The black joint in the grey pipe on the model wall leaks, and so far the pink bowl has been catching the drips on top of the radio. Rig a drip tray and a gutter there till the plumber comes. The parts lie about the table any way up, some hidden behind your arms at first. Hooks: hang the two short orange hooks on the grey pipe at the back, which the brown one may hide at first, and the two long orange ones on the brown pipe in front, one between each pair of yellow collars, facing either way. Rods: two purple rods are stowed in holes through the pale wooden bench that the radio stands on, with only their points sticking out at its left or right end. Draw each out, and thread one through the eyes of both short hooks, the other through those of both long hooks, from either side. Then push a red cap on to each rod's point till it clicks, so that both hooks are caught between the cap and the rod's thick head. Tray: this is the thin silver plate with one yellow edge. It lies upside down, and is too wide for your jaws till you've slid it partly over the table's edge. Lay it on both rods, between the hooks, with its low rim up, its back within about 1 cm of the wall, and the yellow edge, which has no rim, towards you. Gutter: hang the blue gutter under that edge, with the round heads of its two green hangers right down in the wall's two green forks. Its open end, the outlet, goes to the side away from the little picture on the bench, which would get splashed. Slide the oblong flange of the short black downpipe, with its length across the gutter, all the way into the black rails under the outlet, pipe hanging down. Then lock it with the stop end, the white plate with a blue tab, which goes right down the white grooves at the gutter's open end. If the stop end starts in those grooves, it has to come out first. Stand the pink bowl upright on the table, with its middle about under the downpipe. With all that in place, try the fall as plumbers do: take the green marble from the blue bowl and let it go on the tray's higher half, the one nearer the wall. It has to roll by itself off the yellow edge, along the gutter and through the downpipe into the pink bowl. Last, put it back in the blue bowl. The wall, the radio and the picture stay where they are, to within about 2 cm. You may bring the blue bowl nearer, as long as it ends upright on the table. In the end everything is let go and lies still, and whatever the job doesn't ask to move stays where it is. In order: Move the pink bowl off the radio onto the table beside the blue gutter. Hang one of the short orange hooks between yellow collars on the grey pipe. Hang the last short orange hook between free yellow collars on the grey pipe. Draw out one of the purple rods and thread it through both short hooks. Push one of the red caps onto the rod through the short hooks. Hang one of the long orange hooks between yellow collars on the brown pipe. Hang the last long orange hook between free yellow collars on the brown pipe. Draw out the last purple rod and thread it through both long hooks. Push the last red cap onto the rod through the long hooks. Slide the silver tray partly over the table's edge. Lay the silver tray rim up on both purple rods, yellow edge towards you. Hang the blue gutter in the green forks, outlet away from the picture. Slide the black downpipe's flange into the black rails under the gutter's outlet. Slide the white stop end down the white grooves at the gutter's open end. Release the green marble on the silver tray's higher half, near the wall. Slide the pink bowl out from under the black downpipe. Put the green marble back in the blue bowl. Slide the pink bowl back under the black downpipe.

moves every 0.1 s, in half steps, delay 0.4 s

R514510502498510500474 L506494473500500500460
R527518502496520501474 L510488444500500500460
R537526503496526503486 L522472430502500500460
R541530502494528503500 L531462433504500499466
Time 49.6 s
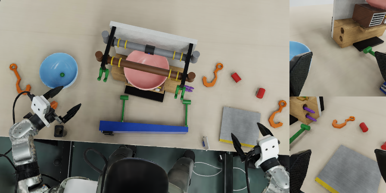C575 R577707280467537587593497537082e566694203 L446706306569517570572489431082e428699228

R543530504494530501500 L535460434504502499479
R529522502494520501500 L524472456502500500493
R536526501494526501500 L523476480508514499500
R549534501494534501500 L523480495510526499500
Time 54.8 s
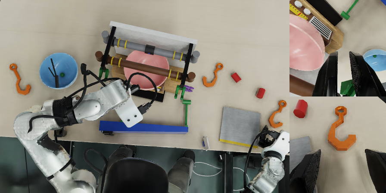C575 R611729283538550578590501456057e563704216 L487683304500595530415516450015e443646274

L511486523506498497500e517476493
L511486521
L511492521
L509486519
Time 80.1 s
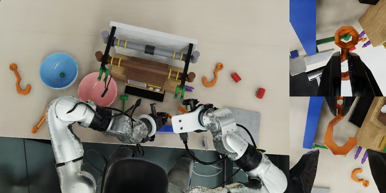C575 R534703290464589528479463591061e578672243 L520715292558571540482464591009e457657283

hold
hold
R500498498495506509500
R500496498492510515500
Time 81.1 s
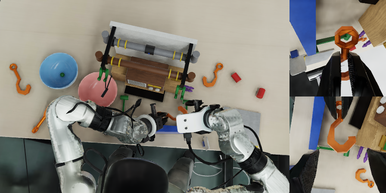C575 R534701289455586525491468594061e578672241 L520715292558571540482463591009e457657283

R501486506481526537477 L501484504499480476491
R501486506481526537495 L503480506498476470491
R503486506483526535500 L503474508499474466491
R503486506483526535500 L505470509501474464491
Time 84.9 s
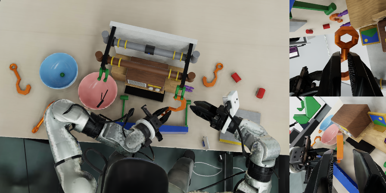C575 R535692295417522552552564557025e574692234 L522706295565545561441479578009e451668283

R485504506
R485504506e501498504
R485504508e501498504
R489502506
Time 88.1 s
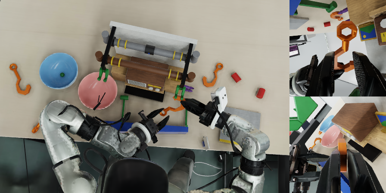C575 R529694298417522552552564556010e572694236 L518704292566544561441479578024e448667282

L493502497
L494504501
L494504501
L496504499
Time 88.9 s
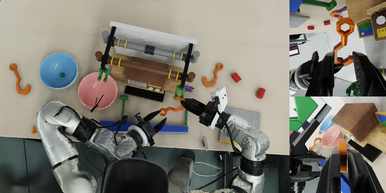C575 R529694298417522552552564556010e572694236 L517702290566544561441479578024e447666281

hold
hold
R514502510497504492492 L489498522
R527504520493510483492 L478494546498502500500
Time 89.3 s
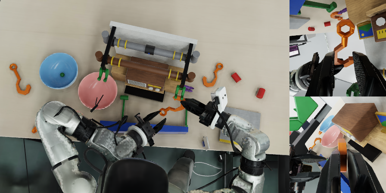C575 R529694298417522552552564556010e572694237 L516702290565545561441479578024e446665281

R540504529491516477492 L458496557
R544504528491516479492 L446500548
R544500528491516481492 L439502543
R531502520494510487492 L463502525
R535498519494514485492e513468504 L455502512
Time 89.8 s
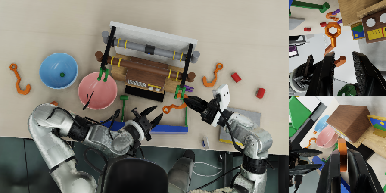C575 R533694301423531556561560552010e573691238 L512702296565546561440480578024e440663277

R542490522493516483492e515460506 L444502502
R546478528495520482492 L424500505
R529486520497514492492 L455502496
R533476518499516492492 L453500495
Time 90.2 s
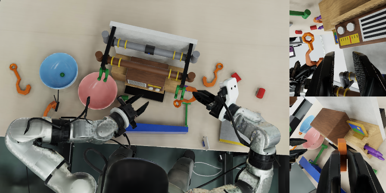C575 R540694305431541560571554545010e575686241 L502702302565546560442481579024e430660267

R540460523503518492492 L440500492
R546444528505522489492 L422500493
R533464520501516494492 L450502491
R527458516506516497492e504470501 L450502491
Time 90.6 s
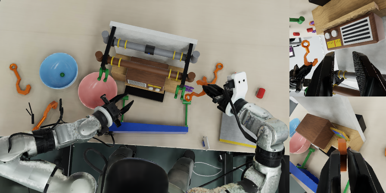C575 R546691310442548566580547536010e576679243 L491702302566546560441481579024e424658255

R525446519510516497492e502470502 L440502488
R526426527516518498492 L422496493
R515448520512512500492 L454476503512506500500
R516448516512514500492 L459464510518508499500
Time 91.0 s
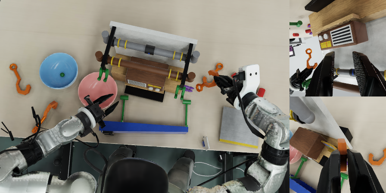C575 R553683314453549573587540528010e577674245 L480702301566546559441483579024e422656245

R515436518516516500492 L444470504514506498500
R515416520522518501492 L421490495
R512442514516512502492 L441496494
R510440513516514498492 L449500495
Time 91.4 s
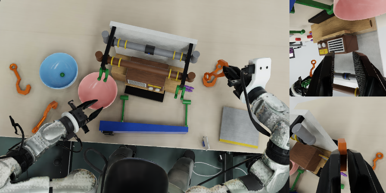C575 R557673318461544581590536524010e577669247 L468703299566547559441483579024e423651241

R508428515520516495492 L454500492
R504418516521518495492 L449500493
R499424518521520491492 L463500495e505490507
R489426520520520487492 L478502499e505490509
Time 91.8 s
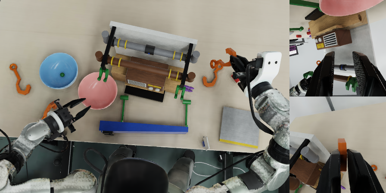C575 R559661321470535589593532519010e576666249 L459701298567545559443481580024e423650239

R486440516516516488492e477486538 L490496503
R468454517516512484492e472494542 L495486509506498501500
R454460519515512480492 L493496505
R452458517517512477492 L492498503
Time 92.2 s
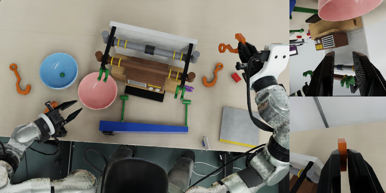C575 R559645324483523596597523512010e573662253 L453703296567547558442483580024e424649240

R442476516514506482492 L494500501
R433494514512502484492 L494500501
R421498513512496484492 L496500501
R447494508508498489492
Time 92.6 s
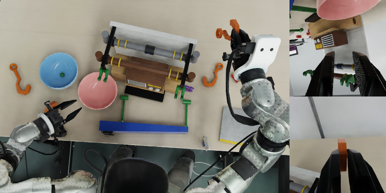C575 R550637327488514598599512510010e569661259 L453701298567545559442481579024e424649240

R448500503507496493492e467512527
R437506501505492495492e464518529
R419510499507486493492
R455504498507496495492
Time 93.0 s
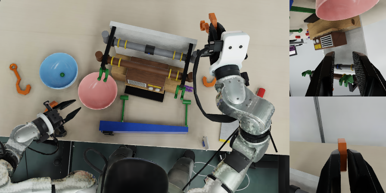C575 R538637329487509599599502512010e563662265 L452701298566545560442481579024e424649240

R449510495506492497492
R438516491502488500492
R428518490502484500492 Le503496510
R427520484502482500492 Le504494512
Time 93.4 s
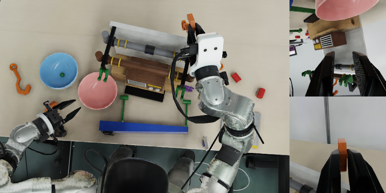C575 R526638328481506598598498519010e558664269 L452701298566545560441481579024e424648240

R426524480500482502492 L503494504
R430522478500482502492e460528516 L503488510506502499500
R430522474499480504492e458530514
R433520471501480504492 L498504498
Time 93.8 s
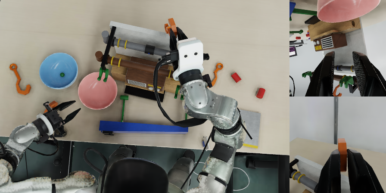C575 R515642326473505596596498528010e554668271 L452703297565547559442482579024e424648241

R441518472501484506492 L501504496
R447524481495488509492
R454532490491492509492
R466542505484500504492
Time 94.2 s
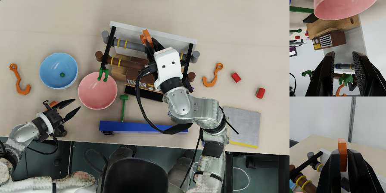C575 R502646321460506591592501540010e548673273 L452701298566546560442480579024e424648241

R473548512480504499492
R477550522475508495492
R475552526475508495492
R476544530479512495492
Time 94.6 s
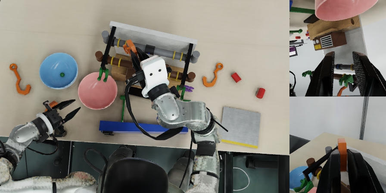C575 R493652319454508588589507546010e543677273 L452701298566545560442480579024e425648241

R478534527485514494492
R483524525491514495492e466500503
R487520520493514495492
R490514516495514497492
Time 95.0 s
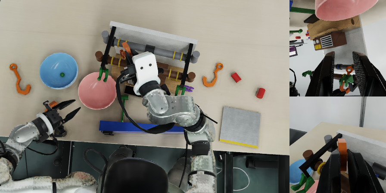C575 R490661323459522588591512540010e538679274 L452701298566546560442480579024e425648241

R492510513497514496492
R490508512497512496492
R491502507499508496492
R491502507500508498492 Le503496510
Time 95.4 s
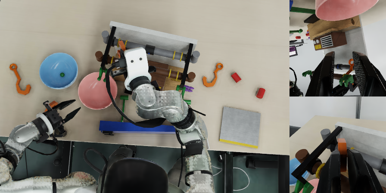C575 R487666326466528590594512531010e534679274 L452701298566545560442480579024e425648241

R489504508498510498492 Le503496510
R489506508498510498492 L499494506
R493502505499506496492 L499490508
R494498501 L496502501
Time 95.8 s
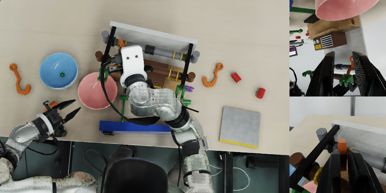C575 R487667328473531591596512525010e531678274 L452702297566546559442481579024e425648242

R494494499 L496504499
R493494497
R493494497
R492494497
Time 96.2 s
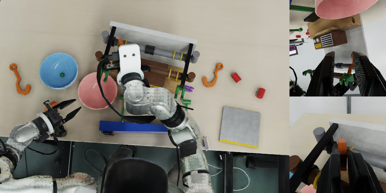C575 R486669330477533592597512520010e529678274 L452701298566545560442480579024e425647242

R494496499
hold
hold
hold
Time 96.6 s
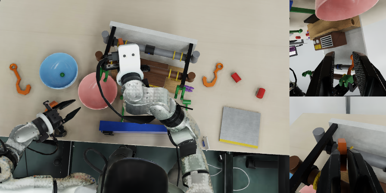C575 R486668329477532592597511520010e529678274 L452701298566545560442480579024e425647243

R500502502498504500492
R501504506494510499492
R501506510492514499492
R504506512492514499492
R506508513492516499492
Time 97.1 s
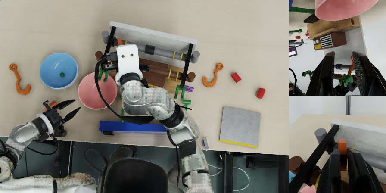C575 R485668329477532592597510520010e528677274 L452701298566545560442480579024e425647243

R506506513492516499492
R506506513490514499492
R508508511490512499492
R505508509490512499492
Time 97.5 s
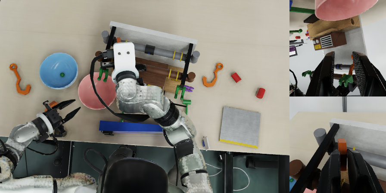C575 R485669331485536592599509513010e525675274 L452701298566545560442480579024e425647243

R505508509490510499492
R505506509492510497492
R505508509492510497492
R503508508492508497492
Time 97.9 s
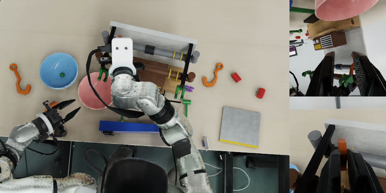C575 R485670333492542591599509505010e523672274 L452701298566545560442480579024e425647243

R503508508492506497492
R503508506493504497492
R503508504493504497492
R502506502493504497492
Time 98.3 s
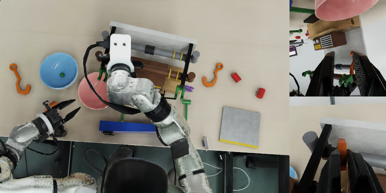C575 R486671334498546589600506499010e521670274 L452701298566545560442480579024e425647243

R500506502493502495492
R500506502
R500506500
R500504500500500500514
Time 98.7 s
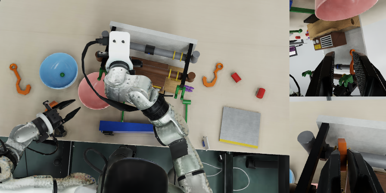C575 R486672335501549587600504497010e520667274 L452701298566545560442480579024e425647243

R500504500500500500506
hold
hold
hold
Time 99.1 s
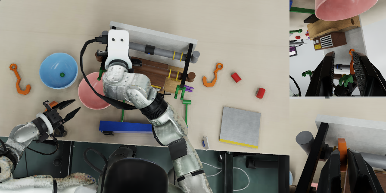C575 R486672335502551586600502496012e519666273 L452701298566545560442480579024e425647243

hold
hold
hold
hold
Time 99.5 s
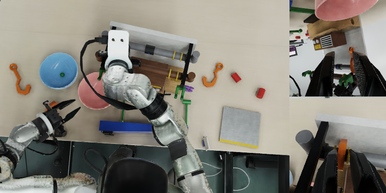C575 R486673335502551586600502496016e519666273 L452701298566545560442480579024e425647243

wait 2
R501488492502500500500
R499476482506500499500
R504468483510500501500
R507466491515500504500
R523472507509502505500
R537476521505504505500
R553480529499504510540
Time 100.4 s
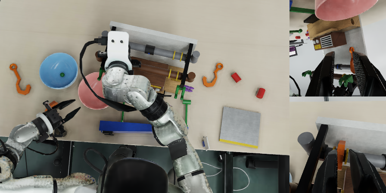C575 R487669333503547588600502495016e520667274 L452701298566545560442480579024e425647243

R561478532498504512540
R544484522497502510527
R545486518497500510508
R553482519500500514500
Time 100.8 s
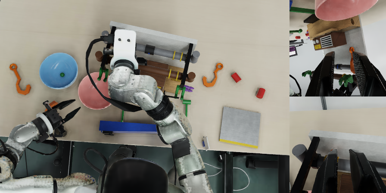C575 R493665336505543590600505492029e523667275 L452701298566545560442480579024e425647243

R559482520500502514500
R557488514500500514500
R564490513502500514500
R574490512502500514500
